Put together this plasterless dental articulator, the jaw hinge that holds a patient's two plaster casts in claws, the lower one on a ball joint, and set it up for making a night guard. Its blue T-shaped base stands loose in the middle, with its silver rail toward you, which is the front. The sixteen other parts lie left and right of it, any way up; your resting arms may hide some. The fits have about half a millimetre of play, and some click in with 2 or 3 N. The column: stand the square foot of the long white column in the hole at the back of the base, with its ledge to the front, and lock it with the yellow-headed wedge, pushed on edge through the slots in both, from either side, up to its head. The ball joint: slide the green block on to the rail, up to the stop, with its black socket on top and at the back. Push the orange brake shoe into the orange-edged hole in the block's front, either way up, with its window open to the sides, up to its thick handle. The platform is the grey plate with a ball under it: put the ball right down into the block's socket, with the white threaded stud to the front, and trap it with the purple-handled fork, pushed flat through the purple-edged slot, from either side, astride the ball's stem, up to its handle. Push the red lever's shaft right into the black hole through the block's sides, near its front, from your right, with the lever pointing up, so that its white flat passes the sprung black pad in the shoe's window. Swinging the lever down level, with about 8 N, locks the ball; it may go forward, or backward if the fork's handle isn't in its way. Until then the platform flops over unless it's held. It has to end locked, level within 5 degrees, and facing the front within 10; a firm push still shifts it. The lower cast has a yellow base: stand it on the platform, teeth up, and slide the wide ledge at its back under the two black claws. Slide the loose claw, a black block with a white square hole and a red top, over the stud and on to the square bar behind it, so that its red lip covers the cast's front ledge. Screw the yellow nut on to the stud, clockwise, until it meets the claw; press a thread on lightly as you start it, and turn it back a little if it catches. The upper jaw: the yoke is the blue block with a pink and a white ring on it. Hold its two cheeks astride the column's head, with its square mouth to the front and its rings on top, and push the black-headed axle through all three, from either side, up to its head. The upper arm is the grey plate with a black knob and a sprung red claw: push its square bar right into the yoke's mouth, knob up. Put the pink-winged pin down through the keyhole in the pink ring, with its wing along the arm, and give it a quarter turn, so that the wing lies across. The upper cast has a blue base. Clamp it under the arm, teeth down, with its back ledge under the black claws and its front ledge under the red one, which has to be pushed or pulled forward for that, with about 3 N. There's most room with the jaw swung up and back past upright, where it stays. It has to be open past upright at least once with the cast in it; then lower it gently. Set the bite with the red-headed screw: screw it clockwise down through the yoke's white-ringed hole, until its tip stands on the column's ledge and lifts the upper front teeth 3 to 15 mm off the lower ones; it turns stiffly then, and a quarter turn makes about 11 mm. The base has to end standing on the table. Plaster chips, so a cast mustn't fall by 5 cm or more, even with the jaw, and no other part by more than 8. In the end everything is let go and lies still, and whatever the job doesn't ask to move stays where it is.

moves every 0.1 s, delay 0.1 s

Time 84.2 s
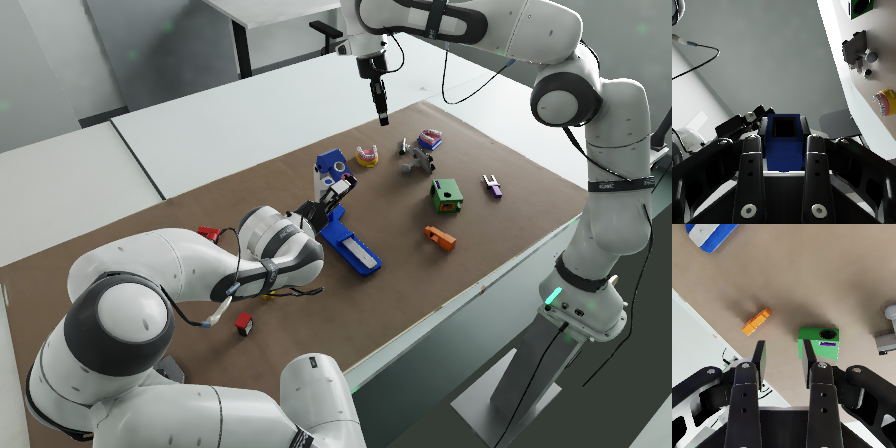C545 R534639486524595480503520598033e617593445 L510657448565488575475590536032e432607307

R501513519508513496500
R502519526512519495500
R503523528514521494500
R504525528515522494500
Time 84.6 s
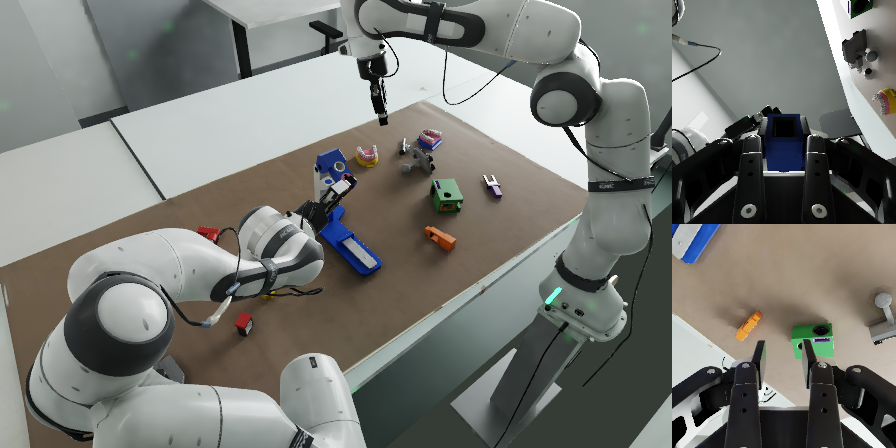C545 R535641491525596484514513598033e617593446 L510657448565488575475590536032e432607307

R504525527515522494500
R504524527515522495500
R504524527515522496500
R504524528516522497500
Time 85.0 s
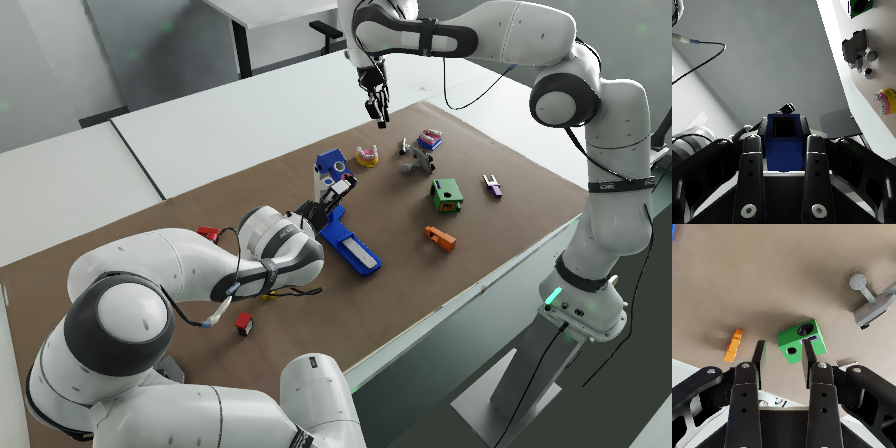C545 R537649501528596494539495592033e617593445 L510657448565488575475590536032e432607307

R505524528516523497500
R505524527516523498500
R506524527516523499500
R506524527516522499500
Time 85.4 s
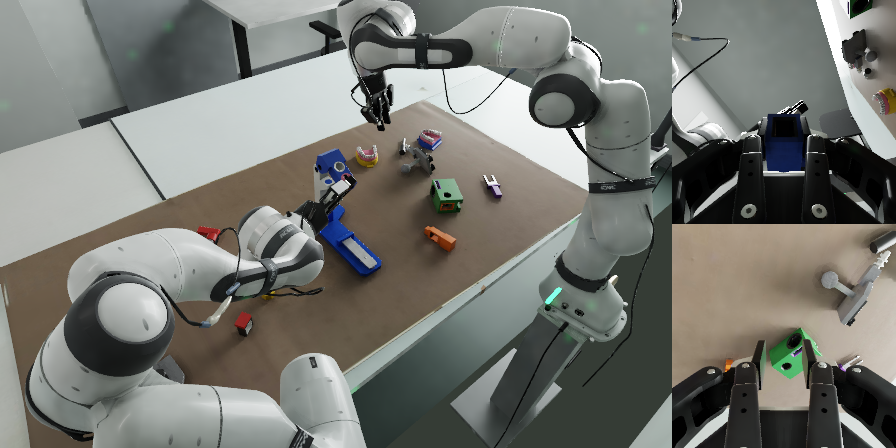C545 R538656510530595503559479578033e617593445 L510657448565488575474590536032e432607307

R506524526517522500500
R506523526517522500500
R506523526517522501500
R506523526517522502500
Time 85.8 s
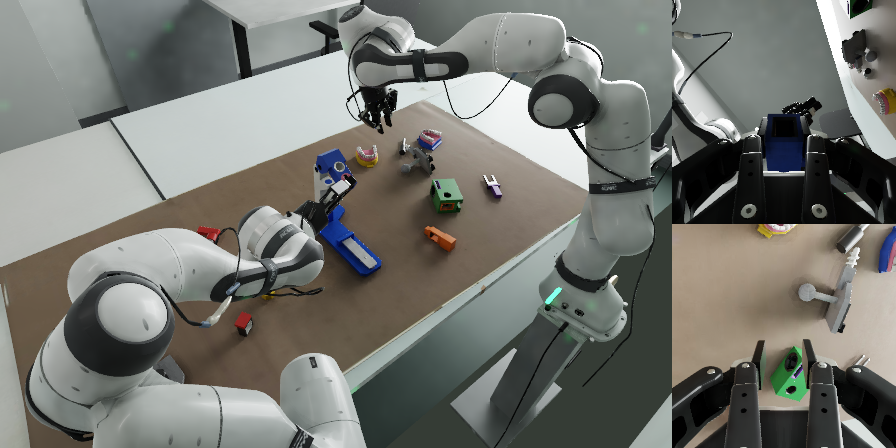C545 R540664518532594512575467558033e617593445 L510657448565488575474590536032e432607307

R506524526517522502500
R506524526517522503500
R506524526517522503500
R505525526518522504500
